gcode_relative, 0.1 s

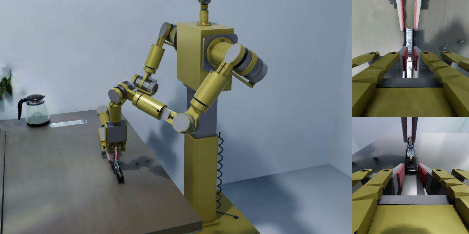R 476 34 17, 6 91 -40, 100 -6 0, 28. L 478 113 61, -3 -31 -95, -100 6 1, 11. Base. Camera 815 1781 872, -33 -88 -34, -94 35 0

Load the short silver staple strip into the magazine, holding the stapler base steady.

T1 G91 G1 X0.0 Y0.0 Z0.0 A0.0 B0.0 C0.0 S16.6
T2 G91 G1 X1.1 Y0.3 Z-0.7 A0.0 B0.0 C0.0 S4.8
